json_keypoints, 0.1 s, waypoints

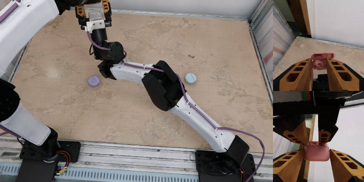R 440 185 299, 68 20 70, 23 -97 5, 60. L 440 201 330, 83 12 -54, 19 -98 7, 28. Camera -125 8 716, 48 1 -87, 6 -100 2
{"right": {"points": [357.8, 161.8, 214.7, 430.5, 224.5, 297.2, 449.2, 146.3, 300.9]}, "left": {"points": [340.4, 186.0, 394.8, 444.7, 177.0, 331.5, 435.6, 224.1, 328.1]}}

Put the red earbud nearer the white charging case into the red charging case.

{"right": {"points": [358.0, 161.2, 217.2, 429.3, 224.0, 299.8, 448.7, 150.2, 303.8]}, "left": {"points": [333.1, 180.3, 420.9, 437.6, 171.1, 357.9, 428.6, 218.2, 354.4]}}
